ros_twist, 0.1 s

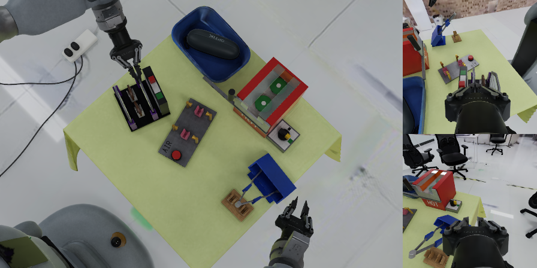R 619 -336 192, 70 25 -67, 34 -94 -1, 22. L 546 216 144, -22 -65 -73, -95 32 0, 5. Camera 361 -228 1448, 15 16 -98, 72 -69 0

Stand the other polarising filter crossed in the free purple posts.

right_twist: {linear: {x: 0.000, y: 0.000, z: 0.000}, angular: {x: 0.00, y: 0.00, z: 0.00}}
right_gripper: {position: 0.022}
left_twist: {linear: {x: 0.004, y: 0.000, z: -0.009}, angular: {x: 0.00, y: 0.00, z: 0.00}}
left_gripper: {position: 0.000}
